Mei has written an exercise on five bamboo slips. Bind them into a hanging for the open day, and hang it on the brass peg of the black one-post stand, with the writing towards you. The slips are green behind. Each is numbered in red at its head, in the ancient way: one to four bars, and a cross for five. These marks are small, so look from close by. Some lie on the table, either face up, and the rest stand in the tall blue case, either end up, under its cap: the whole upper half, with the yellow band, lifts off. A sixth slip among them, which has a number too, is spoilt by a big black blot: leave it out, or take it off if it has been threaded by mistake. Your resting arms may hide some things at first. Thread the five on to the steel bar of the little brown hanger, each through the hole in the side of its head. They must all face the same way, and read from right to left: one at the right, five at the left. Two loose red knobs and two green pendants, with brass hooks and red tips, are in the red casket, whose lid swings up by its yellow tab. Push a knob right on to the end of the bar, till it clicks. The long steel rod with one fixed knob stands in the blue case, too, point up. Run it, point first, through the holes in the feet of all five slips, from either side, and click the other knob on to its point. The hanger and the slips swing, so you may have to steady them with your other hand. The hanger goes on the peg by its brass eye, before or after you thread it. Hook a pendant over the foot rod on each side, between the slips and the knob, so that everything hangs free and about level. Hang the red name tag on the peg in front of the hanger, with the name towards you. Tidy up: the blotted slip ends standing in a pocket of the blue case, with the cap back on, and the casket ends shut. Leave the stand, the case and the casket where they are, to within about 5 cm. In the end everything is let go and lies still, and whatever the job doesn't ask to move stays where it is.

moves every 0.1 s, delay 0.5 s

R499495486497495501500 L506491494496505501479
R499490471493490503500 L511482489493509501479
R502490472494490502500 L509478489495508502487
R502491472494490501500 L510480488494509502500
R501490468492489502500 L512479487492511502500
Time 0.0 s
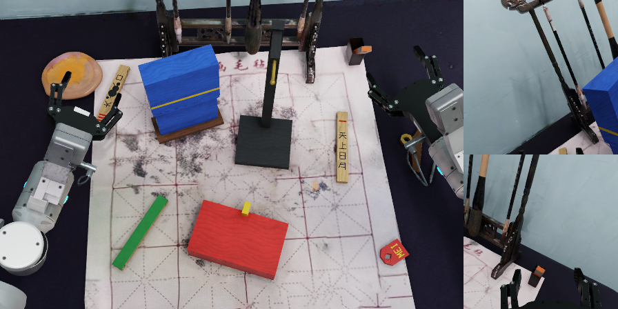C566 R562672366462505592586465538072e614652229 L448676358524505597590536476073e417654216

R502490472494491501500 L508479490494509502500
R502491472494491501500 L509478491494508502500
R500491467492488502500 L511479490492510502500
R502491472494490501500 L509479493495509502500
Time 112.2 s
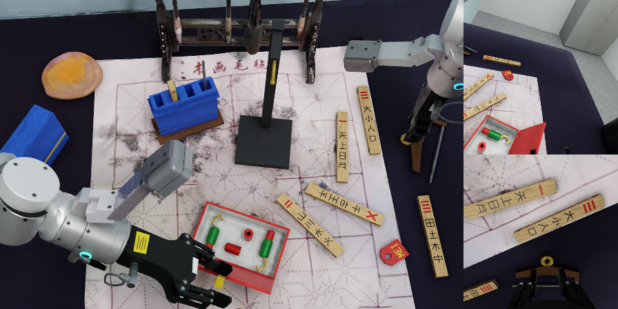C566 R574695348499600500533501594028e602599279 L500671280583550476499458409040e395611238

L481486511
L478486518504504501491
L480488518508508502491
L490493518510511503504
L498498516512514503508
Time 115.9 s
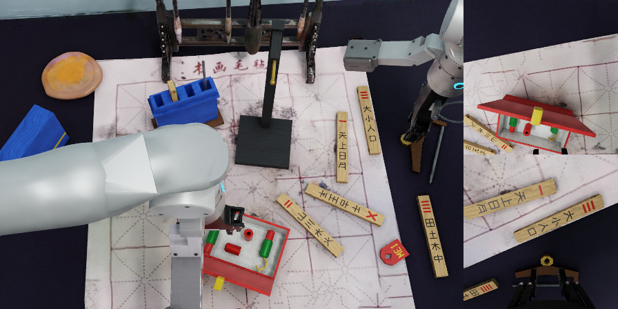C566 R574694348499600500533500594028e602599279 L496684302509599511401508507031e424581268

L505507495503504501500
L505506496503504501500
L505506495502504500500
L504506496502503500500
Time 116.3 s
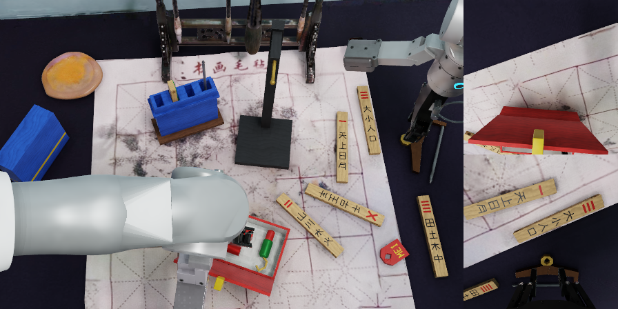C566 R574694348499600500533500594028e602599279 L498688300507598519402504520031e426581269

L503504497502502501500
L502502498
hold
hold
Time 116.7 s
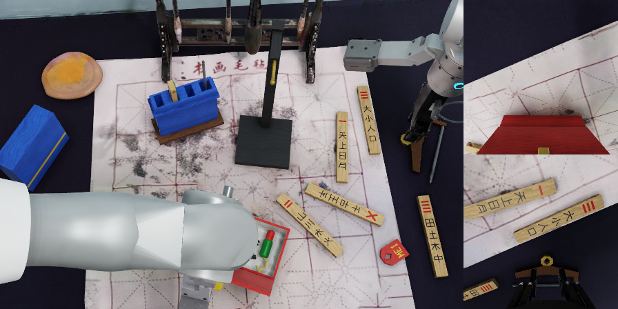C566 R574694348499600500533500594028e602599279 L500691298507597523403501526031e428582270

hold
hold
L502507502
L502513503
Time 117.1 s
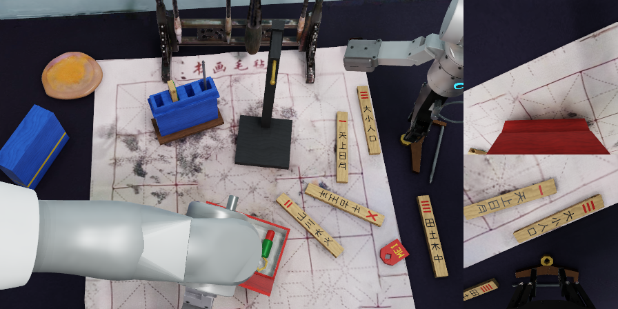C566 R574694348499600500533500594028e602599279 L500692297507597524404500528031e430583271

L501514503
L501512503
L501509503
L500507502e497510500
L500507502e497511500
L501507501
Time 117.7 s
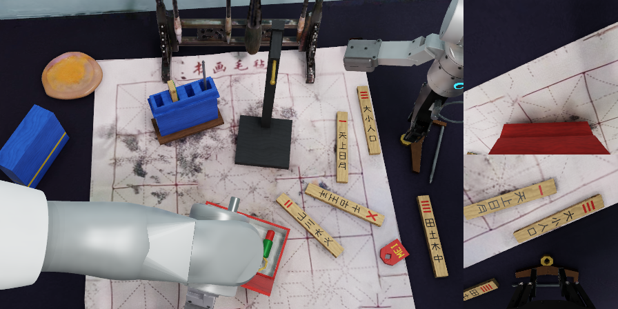C566 R574694348499600500533500594028e602599279 L501695298507597525404500529031e431585272

L501507502
L501505502
L500503501
hold
